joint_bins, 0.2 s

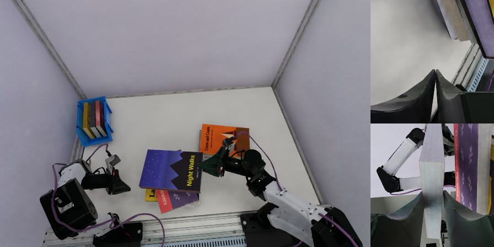R joints 28 56 18 32 -38 86, 189 -53 221, 39 92 -8, -2 -8 -100, 24. L joints 28 87 43 -71 54 73, 167 262 86, 17 -83 -53, -59 -51 63, 0. Camera -101 14 976, 54 -2 -84, -7 -100 -2

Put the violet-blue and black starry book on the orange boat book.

128 128 128 128 127 128 0 128 128 128 128 128 128 0
